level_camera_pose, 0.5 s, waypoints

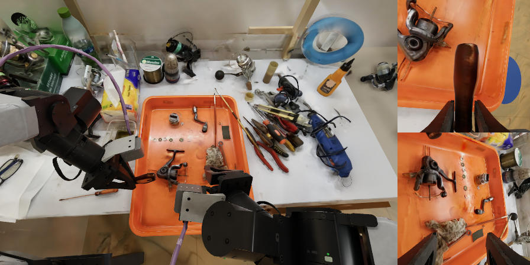R 30 413 111, -43 62 66, 12 -68 72, 42. L -145 462 118, 59 76 -27, 22 -48 -85, 17. Camera 567, 2 88 47, 100 -3 0
R508603278457562566512432572042 L464616280559576473522452415017

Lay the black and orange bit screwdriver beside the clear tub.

R548600304475556579562447557043 L426620291549587506514499401000
